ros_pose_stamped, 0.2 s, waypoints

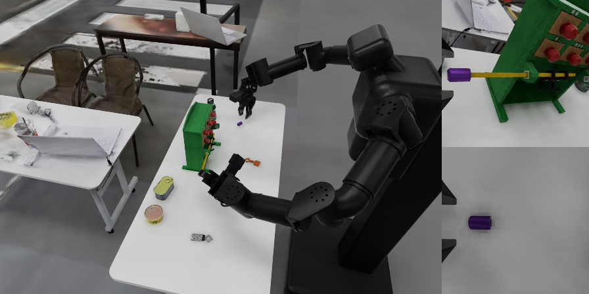R 516 -345 54, 7 10 -99, 86 -51 1, 37. L 578 214 146, 59 -62 -51, -70 -8 -71, 36. Camera 330 950 1042, 17 -70 -69, -97 -24 0
right_pose: {position: {x: 0.5161, y: -0.3451, z: 0.0540}, orientation: {x: -0.868, y: -0.492, z: -0.055, w: 0.028}}
right_gripper: {position: 0.0373}
left_pose: {position: {x: 0.5776, y: 0.2144, z: 0.1457}, orientation: {x: -0.547, y: 0.677, z: -0.492, w: 0.041}}
left_gripper: {position: 0.0357}

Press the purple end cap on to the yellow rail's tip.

right_pose: {position: {x: 0.5234, y: -0.3330, z: 0.0390}, orientation: {x: -0.868, y: -0.492, z: -0.054, w: 0.031}}
right_gripper: {position: 0.0378}
left_pose: {position: {x: 0.5773, y: 0.2141, z: 0.1446}, orientation: {x: -0.544, y: 0.681, z: -0.489, w: 0.041}}
left_gripper: {position: 0.0365}
